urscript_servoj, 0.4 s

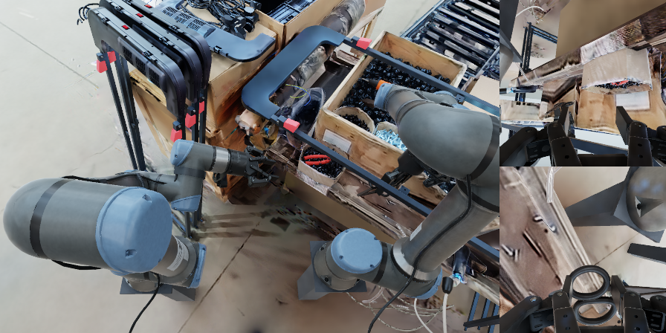R joints -110 -105 -112 107 -103 -48, 208 -453 143, -23 33 -92, -38 84 39, 43. L joints -99 -85 -152 -10 31 -120, 263 -100 178, 7 -87 -48, 99 11 -6, 53. Camera -190 -27 1016, 49 0 -87, -1 -100 -1
servoj([-1.9186, -1.8340, -1.9489, 1.8726, -1.8024, -0.8391]) # right
rq_move(130) # right
servoj([-1.7262, -1.4899, -2.6593, -0.1806, 0.5455, -2.0946]) # left
rq_move(101) # left

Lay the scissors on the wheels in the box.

servoj([-1.8452, -1.7058, -1.8754, 1.8030, -1.7333, -0.2293]) # right
rq_move(246) # right
rq_move(103) # left
